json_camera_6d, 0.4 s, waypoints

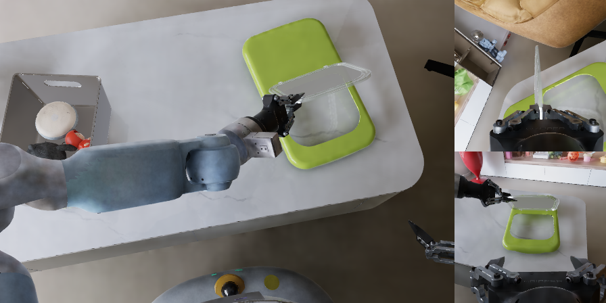R 366 100 782, -37 -50 78, 89 -42 15, 104. L 161 -120 943, 63 -47 62, 28 88 39, 5. Camera 1016, 0 -31 -95
{"right": {"position": [0.366, 0.100, 0.782], "rotation": [-0.254, -0.757, -0.602, 0.895, -0.421, 0.151], "gripper": 0.104}, "left": {"position": [0.161, -0.120, 0.943], "rotation": [0.724, 0.071, -0.686, 0.281, 0.878, 0.388], "gripper": 0.005}}

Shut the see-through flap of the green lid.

{"right": {"position": [0.366, 0.100, 0.782], "rotation": [-0.256, -0.758, -0.600, 0.895, -0.421, 0.150], "gripper": 0.104}, "left": {"position": [0.175, -0.069, 0.975], "rotation": [0.792, 0.300, -0.532, 0.183, 0.715, 0.675], "gripper": 0.000}}
